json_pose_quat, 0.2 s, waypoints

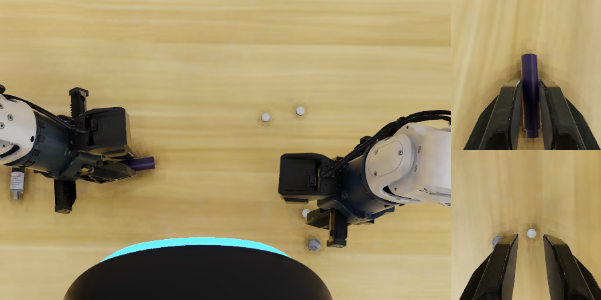R 196 -91 32, 1 38 -93, 100 -7 -1, 19. L 242 90 14, 6 -62 -78, -99 -12 2, 13. Camera 0 1 842, 30 -1 -95, 1 -100 1
{"right": {"position": [0.196, -0.091, 0.032], "rotation": [0.136, -0.720, -0.667, -0.136], "gripper": 0.019}, "left": {"position": [0.242, 0.090, 0.014], "rotation": [0.226, 0.708, -0.625, 0.240], "gripper": 0.013}}

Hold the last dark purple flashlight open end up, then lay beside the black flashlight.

{"right": {"position": [0.197, -0.091, 0.032]}, "left": {"position": [0.250, 0.090, 0.014], "rotation": [0.223, 0.701, -0.631, 0.246], "gripper": 0.000}}
